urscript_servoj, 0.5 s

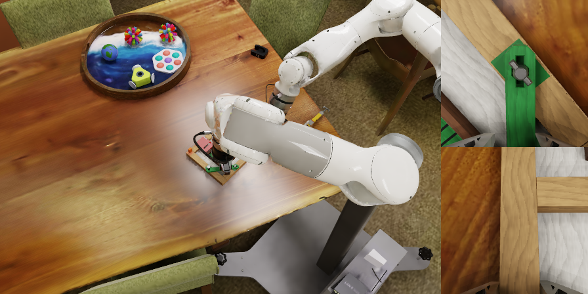R joints -7 -64 -24 -90 58 29 26, 381 92 19, -2 50 -87, 100 3 0, 20. L joints -29 -57 67 -98 -24 -1 -40, 404 244 31, 0 0 -100, -78 63 0, 21. Camera -33 693 1204, 36 -36 -86, -71 -70 0
servoj([-0.1145, -1.1255, -0.4140, -1.5692, 1.0138, 0.5023, 0.4475]) # right
rq_move(192) # right
servoj([-0.5055, -0.9878, 1.1771, -1.7048, -0.4271, -0.0169, -0.7052]) # left
rq_move(189) # left

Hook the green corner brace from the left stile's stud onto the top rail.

rq_move(255) # right
servoj([-0.5039, -1.0069, 1.1834, -1.6933, -0.3578, -0.0911, -0.6953]) # left
rq_move(191) # left
